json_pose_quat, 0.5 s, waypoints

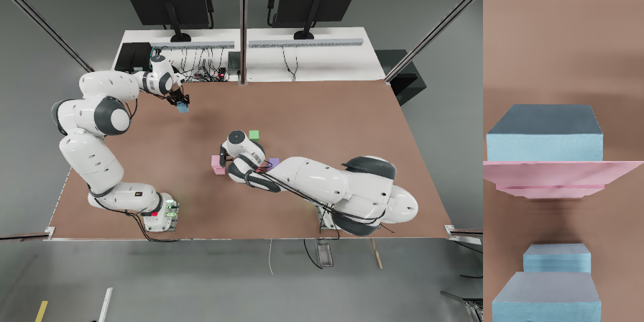R 217 42 115, 1 -1 -100, 100 0 1, 54. L 639 428 129, 0 0 -100, 8 -100 0, 53. Camera -110 30 1031, 36 0 -93, -1 -100 0
{"right": {"position": [0.217, 0.042, 0.115], "rotation": [0.008, 0.708, 0.706, 0.000], "gripper": 0.054}, "left": {"position": [0.639, 0.428, 0.129], "rotation": [0.001, 0.999, 0.040, -0.002], "gripper": 0.053}}

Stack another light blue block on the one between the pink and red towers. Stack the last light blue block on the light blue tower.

{"right": {"position": [0.221, 0.052, 0.098], "rotation": [0.003, 0.703, 0.711, 0.000], "gripper": 0.014}, "left": {"rotation": [0.000, 0.999, 0.041, -0.001], "gripper": 0.012}}
